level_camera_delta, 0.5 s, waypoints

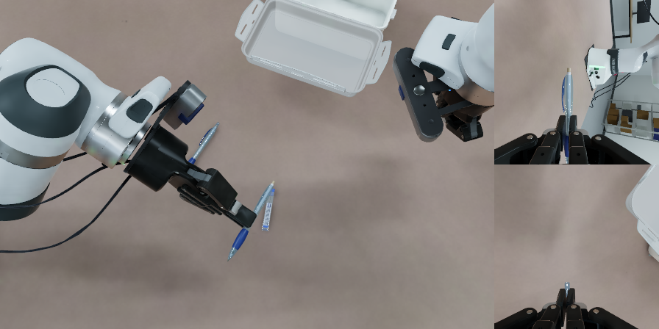R 313 668 410, 8 96 26, -27 -23 94, 5. L 4 637 224, 80 41 -43, 33 -91 -25, 8. Camera 799, 1 90 43, 100 -1 0

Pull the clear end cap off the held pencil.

R605557565471509510495 L500500500500500500492
